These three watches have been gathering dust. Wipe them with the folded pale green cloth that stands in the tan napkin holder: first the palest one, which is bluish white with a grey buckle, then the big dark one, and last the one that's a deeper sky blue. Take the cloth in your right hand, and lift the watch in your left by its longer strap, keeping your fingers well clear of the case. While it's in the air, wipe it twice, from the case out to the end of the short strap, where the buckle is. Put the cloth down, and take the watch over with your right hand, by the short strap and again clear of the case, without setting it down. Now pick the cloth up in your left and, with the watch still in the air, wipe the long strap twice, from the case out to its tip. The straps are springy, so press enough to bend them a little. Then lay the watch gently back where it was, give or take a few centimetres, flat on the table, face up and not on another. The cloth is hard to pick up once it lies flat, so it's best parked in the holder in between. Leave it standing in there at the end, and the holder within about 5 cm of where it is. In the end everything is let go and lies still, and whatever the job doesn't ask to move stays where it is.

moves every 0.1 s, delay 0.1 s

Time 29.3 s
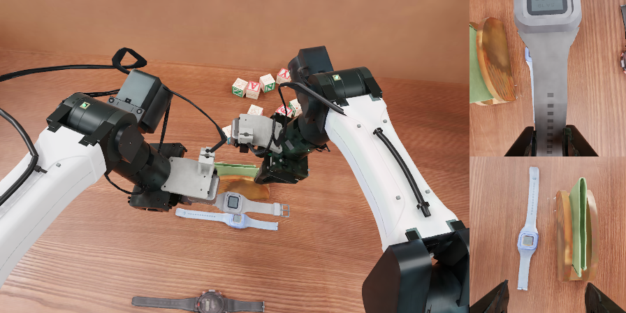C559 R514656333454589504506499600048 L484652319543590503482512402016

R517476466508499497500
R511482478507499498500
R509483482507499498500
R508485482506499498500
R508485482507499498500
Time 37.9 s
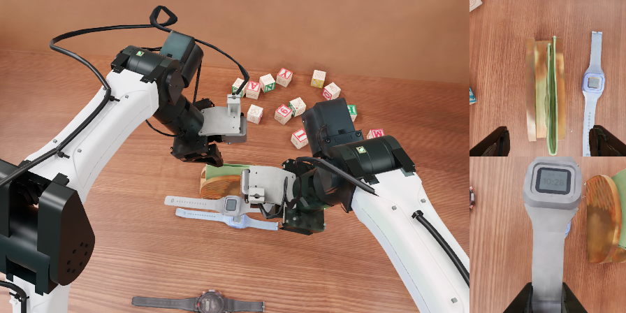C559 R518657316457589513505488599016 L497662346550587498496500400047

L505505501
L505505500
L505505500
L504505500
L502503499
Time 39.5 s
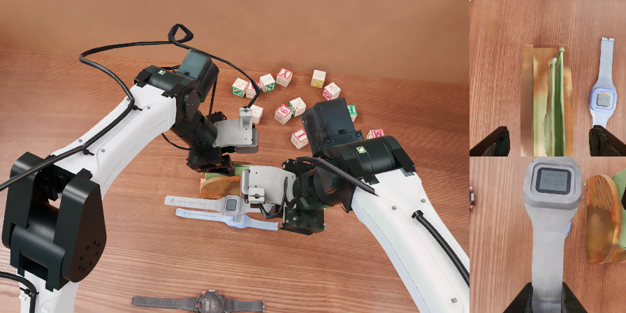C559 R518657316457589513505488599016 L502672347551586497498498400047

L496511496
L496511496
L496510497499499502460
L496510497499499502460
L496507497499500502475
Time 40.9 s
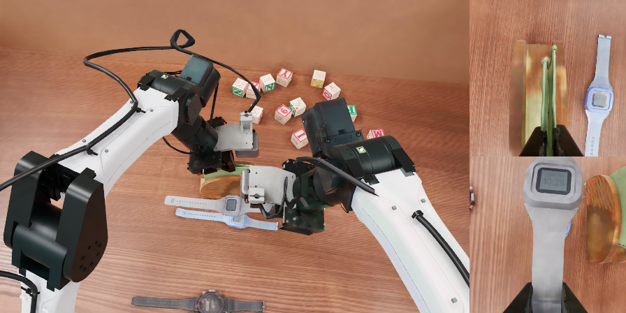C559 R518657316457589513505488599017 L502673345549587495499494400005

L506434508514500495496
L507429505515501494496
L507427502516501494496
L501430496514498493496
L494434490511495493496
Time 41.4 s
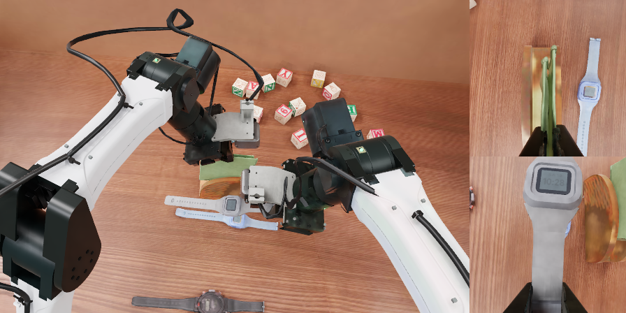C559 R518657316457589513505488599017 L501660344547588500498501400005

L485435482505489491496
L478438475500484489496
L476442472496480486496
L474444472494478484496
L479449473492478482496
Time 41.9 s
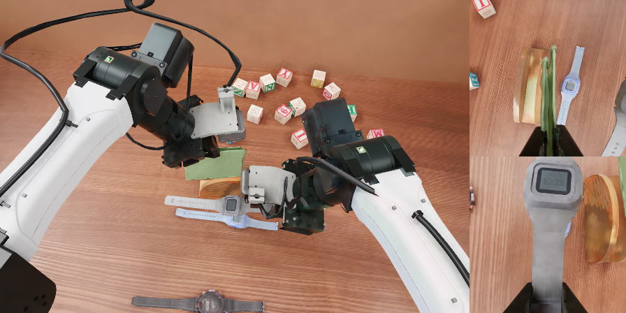C559 R518657316457589513505488599017 L493643335552585510514502401005

L484455475491479481496
L489462478489480481496
L493467482489480480496
L498472489494486484496
L501476491493486484496
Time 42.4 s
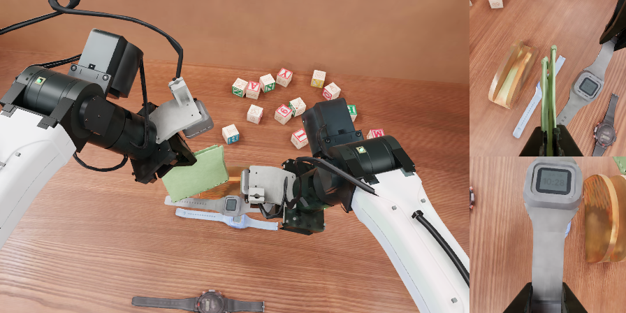C559 R518657316457589513505488599017 L486634327561578514540485409005

L502478492492485482496
L502481491490483481496
L502480490489482480496
L503480490488482480496
L502480491487481479496
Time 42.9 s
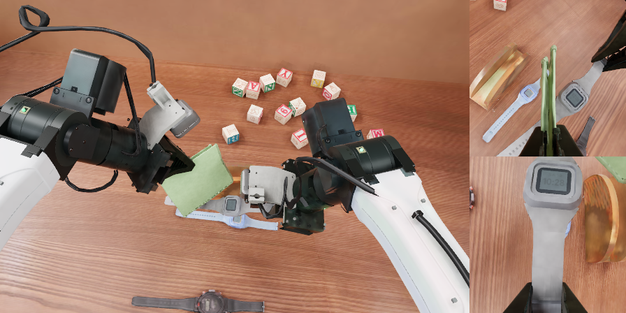C559 R518657316457589513505488599017 L485635324570569520555465424005

L502481491487481479496
L501482490486481480496
L501482490486482480496
L501482491486482480496
L500481493490487485496
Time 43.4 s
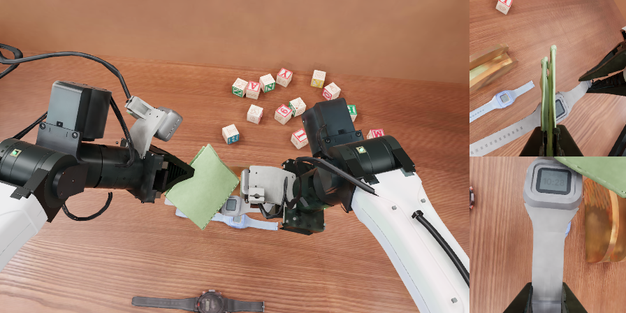C559 R518657316457589513505488599017 L486636322576559527562445444005

L500481495494492489496
L501480498499497492496
L501480499502499494496
L501479499503500495496
L501479499504501495496
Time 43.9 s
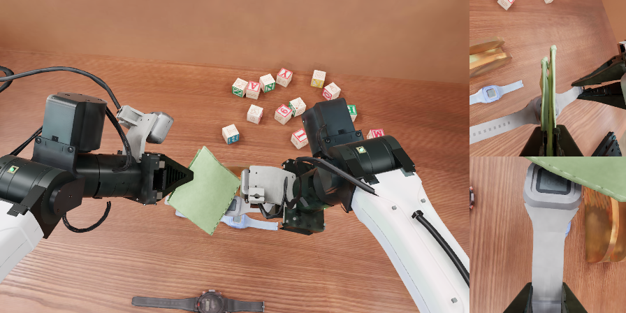C559 R518657316457589513505488599017 L485636320578556529563435457005

L501481499505501496496
L501484501504501497496
L501489501503501498496
L500492502
L500495502
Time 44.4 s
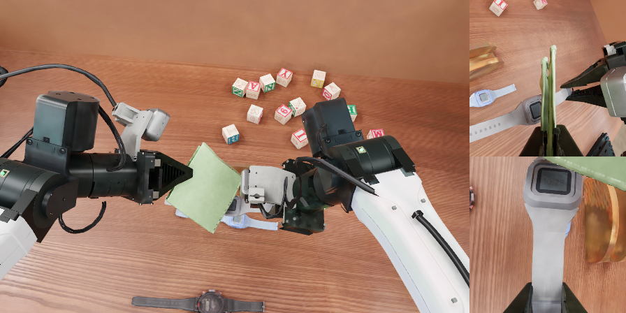C559 R518657316457589513505488599017 L486633320580553530560434455005

L500496502
L500498501
hold
hold
hold
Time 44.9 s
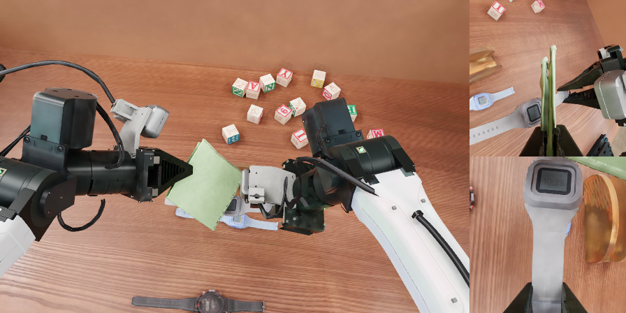C559 R518657316457589513505488599017 L486631320580552530560434454005

L502509502
L504516503
L505530504
L504547502495500502496
L494551501493499503496
L486547501492499503496
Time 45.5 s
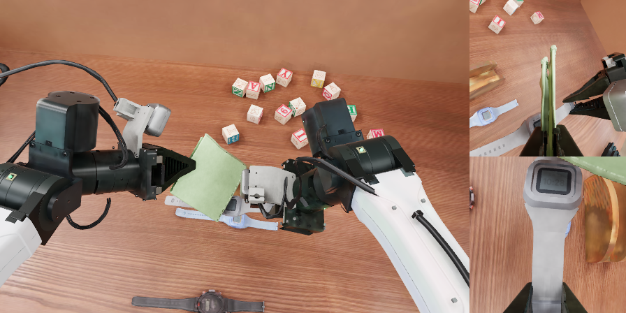C559 R518657316457589513505488599017 L487634323581548534559436450005

L481542502493500502496
L480540503496501502496
L479542503496503502496
L477544502497503502496
L475544503497503501496
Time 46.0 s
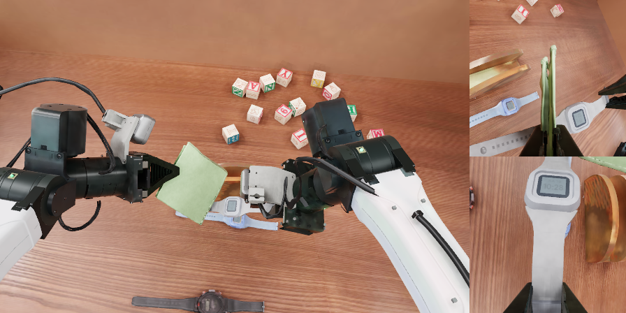C559 R518657316457589513505488599017 L478645327579550534561435455005

L475544501497504501496
L478540501497504500496
L480538499498505500496
L482537497497505500496
L482538497497504500496
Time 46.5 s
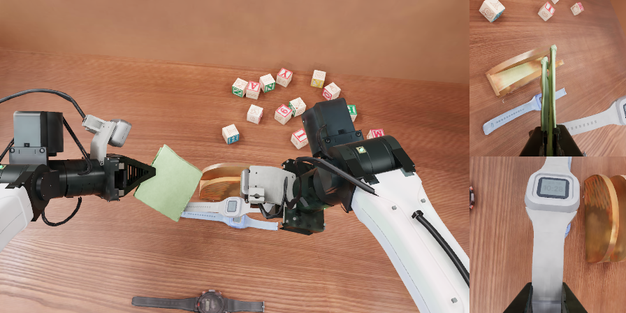C559 R518657316457589513505488599017 L467656332579551535562436455005

L477524495497504500496
L471510493497504499496
L468483495501504499496
L468462500506505500496
L487451497508505500496
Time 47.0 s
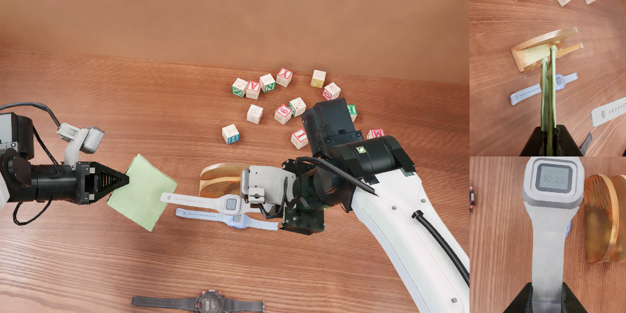C559 R518657316457589513505488599017 L454658330579554530562431462005

L504448495509505500496
L524460489505504499496
L535466488504503499496
L540476487
L540486486495499498496
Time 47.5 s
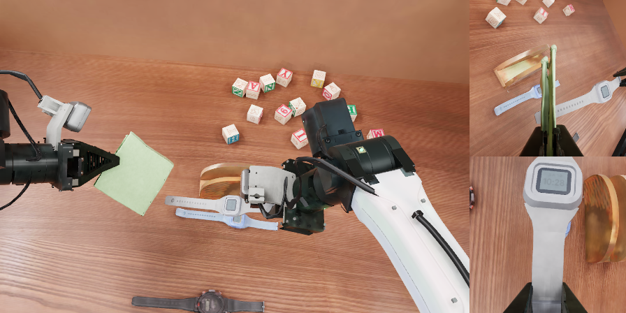C559 R518657316457589513505488599017 L457639329580551533560437450005

L540494485492498499496
L541500483490497499496
L527508487489496500496
L526510487489495501496
L530510488490495502496
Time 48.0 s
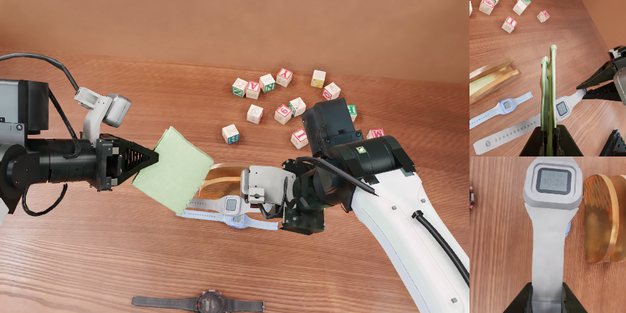C559 R518657316457589513505488599017 L474631325582548532558437448005

L535508487491496502496
L529520490491495502496
L524535495491495502496
L509547498491495503496
L498549500491495503496
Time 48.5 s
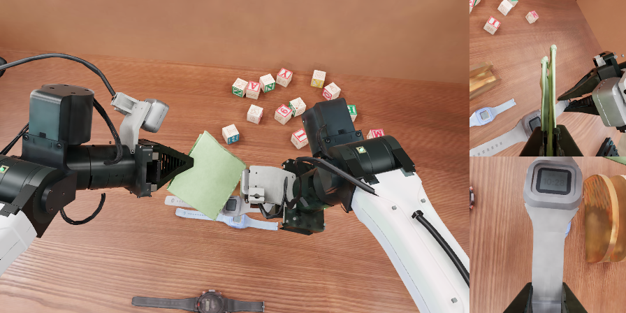C559 R518657316457589513505488599017 L487631323582547531556436447005

L487546502492496504496
L482542503493497503496
L478542506494498503496
L479543504495501502496
L477544503496502502496
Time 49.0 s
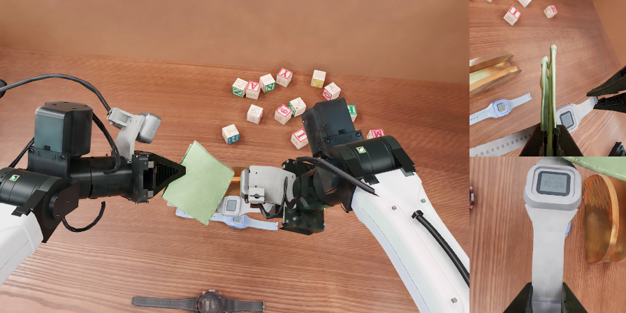C559 R518657316457589513505488599017 L481642326580550534560435454005

L475544502497503501496
L475543502498504501496
L476542502498504501496
L480539500498505500496
L482537498498505500496
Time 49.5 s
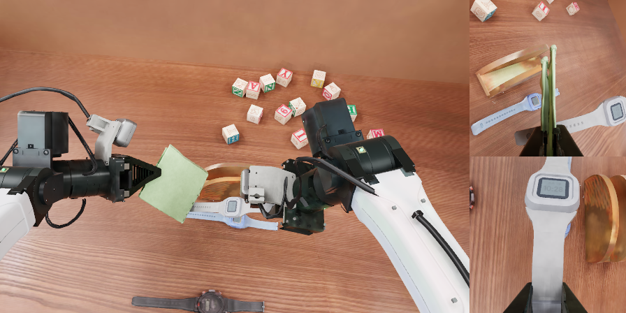C559 R518657316457589513505488599017 L468654331579551535562435455005

L482536497497504500496
L481535497497504500496
L473516494497504500496
L466495492498504499496
L467466499504504499496
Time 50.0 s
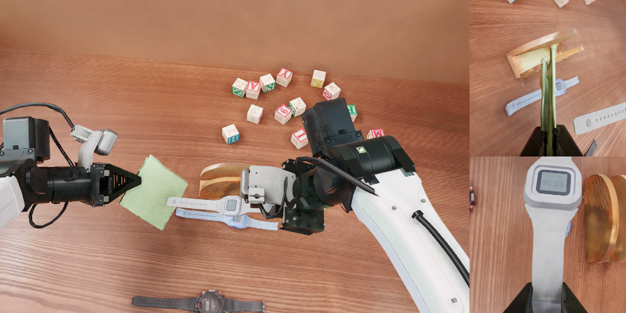C559 R518657316457589513505488599017 L458662331579553531562432460005

L472451503508505500496
L486467502508505500496
L495488503507505500496
L502503499502504499496
L503506498499503498496
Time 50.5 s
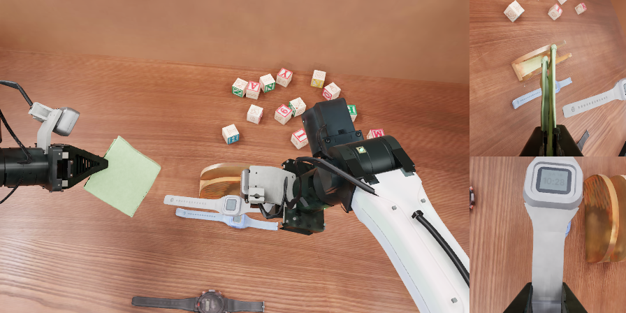C559 R518657316457589513505488599017 L449648331579552533561435455005

L502505498
L502505499498501498496
L502504499
L501502499
L501503499
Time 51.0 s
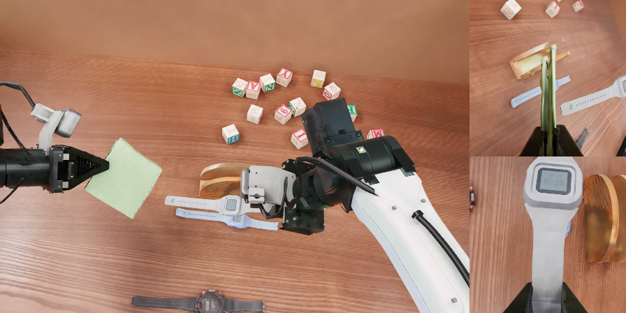C559 R518657316457589513505488599017 L449649331580551531560435454005

L501503499
L501503499
L501503499
L501503499
L501503498
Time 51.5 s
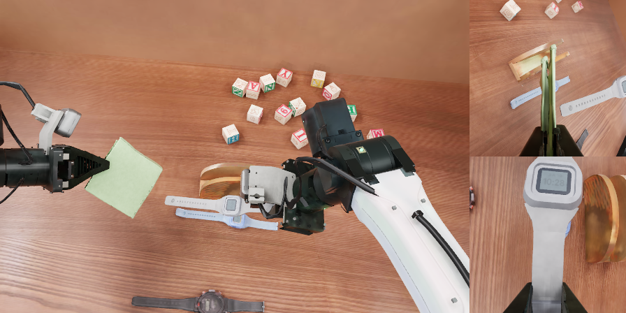C559 R518657316457589513505488599017 L449649331580551531560435454005

L501503498
L501503498
hold
hold
hold
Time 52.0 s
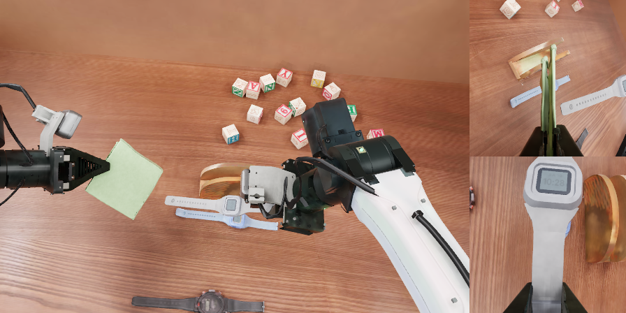C559 R518657316457589513505488599017 L449649331580551531560434454005

hold
L502500501501503502496
L504499502503506504496
L506498504507511509496
L508495507512515513496
L508493509516518516496
L508494509517519517496
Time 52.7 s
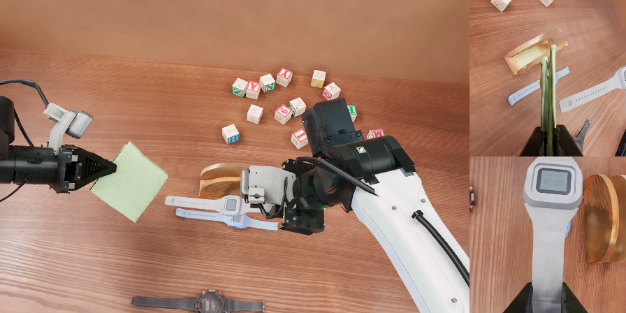C559 R518657316457589513505488599017 L452650331580554524558438447005

L508496509517520518496
L507496509517520518496
L510497510517521518496
L513498510517521518496
L520498511517520517496
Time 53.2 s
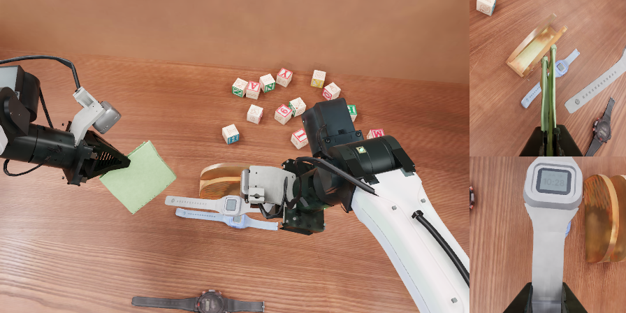C559 R518657316457589513505488599017 L458649333575565514551459424005

L524498511517520517496
L530498511516519516496
L533499513516518515496
L523499512513513512496
L523499513512511511496
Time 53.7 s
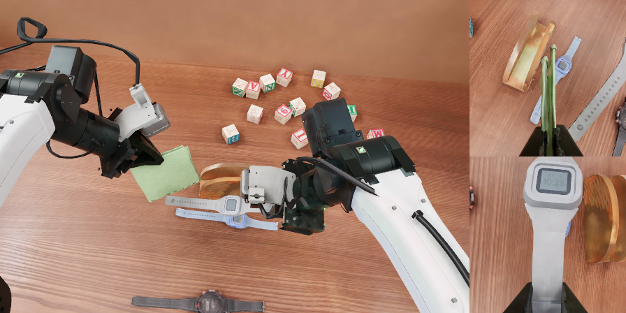C559 R518657316457589513505488599017 L474650335566575506531480407005

L528498514512511510496
L532497516513511510496
L536497514513512510496
L535497515513511510496
L534497516513511509496
